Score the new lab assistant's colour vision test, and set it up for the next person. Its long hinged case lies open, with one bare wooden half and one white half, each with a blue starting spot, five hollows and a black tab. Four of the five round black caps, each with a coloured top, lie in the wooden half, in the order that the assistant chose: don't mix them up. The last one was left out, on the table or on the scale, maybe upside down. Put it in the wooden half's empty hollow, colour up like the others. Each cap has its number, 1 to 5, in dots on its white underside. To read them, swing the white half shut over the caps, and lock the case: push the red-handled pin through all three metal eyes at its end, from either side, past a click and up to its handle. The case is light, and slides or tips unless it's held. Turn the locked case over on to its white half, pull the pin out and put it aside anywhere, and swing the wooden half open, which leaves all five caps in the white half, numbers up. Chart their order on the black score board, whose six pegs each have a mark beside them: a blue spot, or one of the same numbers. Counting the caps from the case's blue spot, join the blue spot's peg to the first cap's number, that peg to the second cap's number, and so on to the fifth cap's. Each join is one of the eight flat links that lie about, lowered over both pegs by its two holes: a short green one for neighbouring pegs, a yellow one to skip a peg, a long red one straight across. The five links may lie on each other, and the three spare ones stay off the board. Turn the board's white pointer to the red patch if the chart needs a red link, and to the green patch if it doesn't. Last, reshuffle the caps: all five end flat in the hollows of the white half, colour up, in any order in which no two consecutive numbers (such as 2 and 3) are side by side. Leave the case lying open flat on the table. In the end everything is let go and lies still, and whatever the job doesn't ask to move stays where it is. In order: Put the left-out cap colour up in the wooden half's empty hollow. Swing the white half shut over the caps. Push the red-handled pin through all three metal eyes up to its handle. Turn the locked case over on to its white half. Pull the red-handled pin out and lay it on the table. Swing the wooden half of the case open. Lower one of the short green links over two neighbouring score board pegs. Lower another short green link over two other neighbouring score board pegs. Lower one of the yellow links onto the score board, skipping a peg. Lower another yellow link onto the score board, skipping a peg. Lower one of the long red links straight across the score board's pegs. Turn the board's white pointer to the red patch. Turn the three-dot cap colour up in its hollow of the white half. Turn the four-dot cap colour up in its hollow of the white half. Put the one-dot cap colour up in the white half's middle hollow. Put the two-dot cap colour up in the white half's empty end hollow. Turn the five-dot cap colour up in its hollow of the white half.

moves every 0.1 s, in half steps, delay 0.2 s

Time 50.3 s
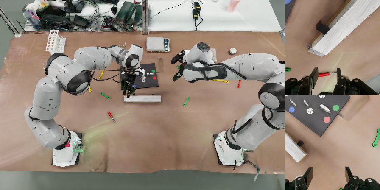C563 R558783422476597510569510571067e631657335 L471802398476579444567472431040e419679364

R444526473510474512505 L478512486508528489500
R439524475511472513505 L475510487509530487500
R424526472512468515505 L473512486510534485500
R444520478511476510500 L477510488508526489500
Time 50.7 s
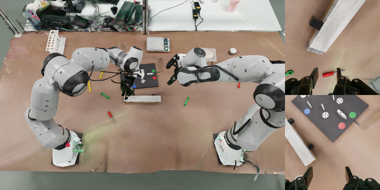C563 R547787418469594510559511580069e626658336 L469803396473582449556470423040e417676362

R438522481511476510500 L476510485508526489500
R432520483511474513500 L475510487509530487500
R418522480512468515500 L473510486510534485500
R438518488511476510500 L477510488508526489500
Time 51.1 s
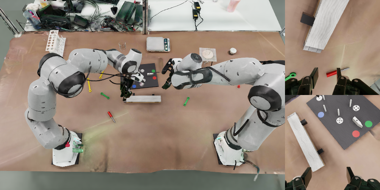C563 R537790413462592509548511587072e620659337 L466803394472584454544469416040e415673359

R436522489511476510500 L478506486509526487500
R430522488511474513500 L477506488509530487500
R418524484514470516500 L473508486510534485500
R437518492512478511500 L480508487508526489500
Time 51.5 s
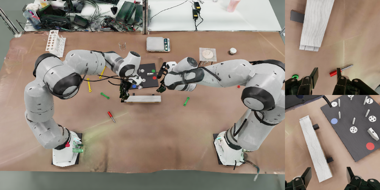C563 R527793409455589507536511593072e614661339 L464803392471587459531468410040e412669356

R437520494512478511500 L478506486509528487500
R431520493511476513500 L478506486509530487500
R421520491514470516500 L476506485508534484500
R440516498511478513500 L480506487506526488500
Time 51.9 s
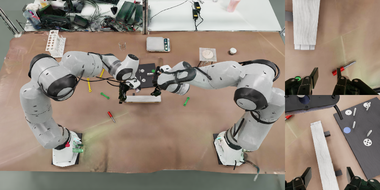C563 R516796405449586505524508597072e608664341 L462804389471589465517469407040e409666352

R438526497512478511500 L478504486507528486500
R437534496511478513500 L477504488509530487500
R426542491513474514500 L476504485510534485500
R445534498510480512500 L480504487509526487500
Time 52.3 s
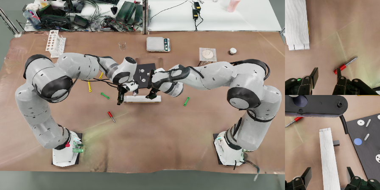C563 R506800401444583502512505599072e602668344 L459804387472591470503469405040e406664349

R461548506509488509500 L477502484508534484500
R474560511507492508500 L473502482510542480500
R486546513506494505500 L469502477509548478500
R493528514505496503500 L464500470510552476500
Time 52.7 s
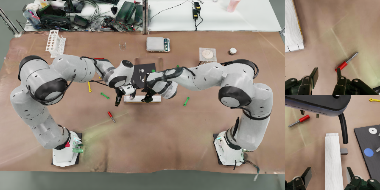C563 R498807398440580499502503600072e596673348 L457804385474593476487472405040e402661346

R493506514 L463498467511554474500
R494492512504500505500 L462496469513554475500
R496486512504500505500 L463496467513554475500
R499488511504500505500 L463494467511554474500
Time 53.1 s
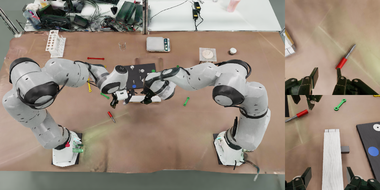C563 R497813399440580498501503600072e592677351 L453805382479597484462477411040e396658340

R503490508 L465494468511554474500
R503492506 L465494468511554474500
R504494502 L465502468511554474500
R503494499 L467508467511552474500
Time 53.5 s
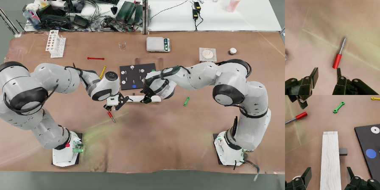C563 R497812400439579500501501600072e593677352 L448806377487599492437486423040e388655334

R502496496 L476506476508538480500
R500496496 L484512483506522485500
R502496496 L495516493504512488500
R501496498 L502520496502508492500
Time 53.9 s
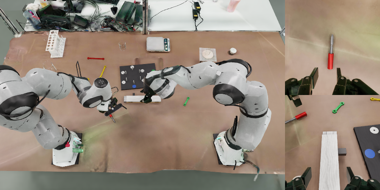C563 R497812400439579500501501600072e593677352 L443807373495600498420495440040e382654329

R503496499 L504522497501506494500
R503496499 L505524498501504494500
R503496499 L504528500501504494500
R504498497 L504532500
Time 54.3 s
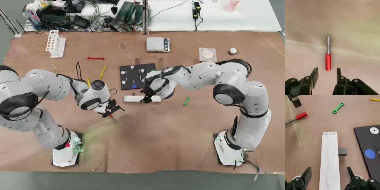C563 R497812400438579500501501600072e593677352 L442809373498600500418498443040e382654329

R504500497 L503532499
R504502497 L504526500
R504502497 L504520500
R504502497 L505514503
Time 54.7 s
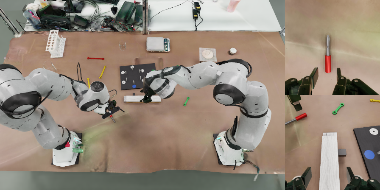C563 R496811400438579500501500600072e593677352 L442812372499600500417499444040e384654331

R504502497 L505510503
R504502497 L507508504
R504502497 L507508504
L505508503
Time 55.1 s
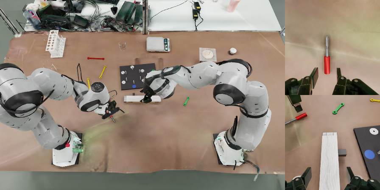C563 R497811400438579500501500600072e593677352 L442813372499600500417499444040e385655332

L502508501
L501504498
hold
hold
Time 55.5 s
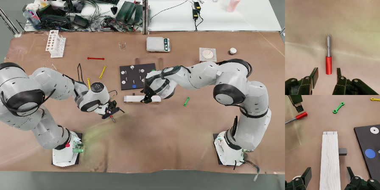C563 R497812400439579500501501600072e593677352 L443814373500600500417500444040e386655333

hold
hold
hold
hold
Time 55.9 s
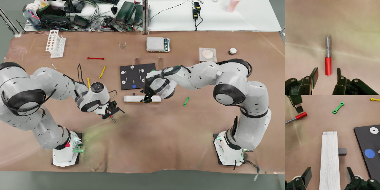C563 R497811400439579500501501600072e593677352 L443814372500600500417500444040e387655333

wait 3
R493512501 L502508501
R488524501 L502518501
R481536501500498500500 L501530498
R478546504 L499538497
R478546507 L497538496
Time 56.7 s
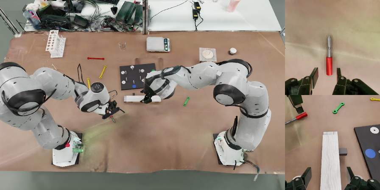C563 R497812400438579500501501600072e593677352 L443814373501600500417501444040e387655334

R474548511 L496536495
R472544515 L497532496
R469542516 L501526498
R469542516 L501524498
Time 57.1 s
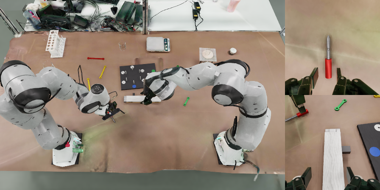C563 R497815398439579499500501600072e592678352 L443818372501600500417501444040e391656336

R471542516 L503524499
R474538516 L502522501
R476534517 L504518502
R476528517 L504516502
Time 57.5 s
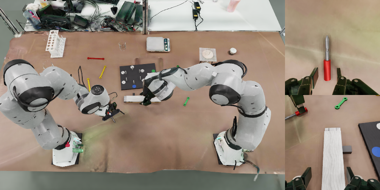C563 R496818398439579499500502600072e590680353 L442820372501600500417501444040e393657338

R478526516 L504514502
R478524516 L504512502
R479524514 L503512499
R482524513 L503512499
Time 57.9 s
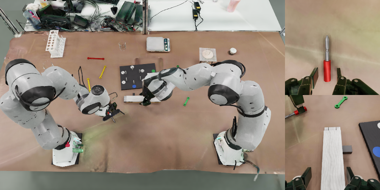C563 R495819398439579499500502600072e589681354 L442820372501600500417501444040e394657339

R486520510 L503510499
R491514509 L503508499
R497504505 L501504498
L501502498
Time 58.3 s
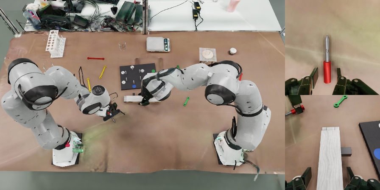C563 R493822400438579499500501600072e587684355 L443822372500600500417500444040e396658340

R503492499500500500460
R504490497500500500460
R504490497500500500460 L500498500500500500460
R504492497500500500460 L500498500500500500460
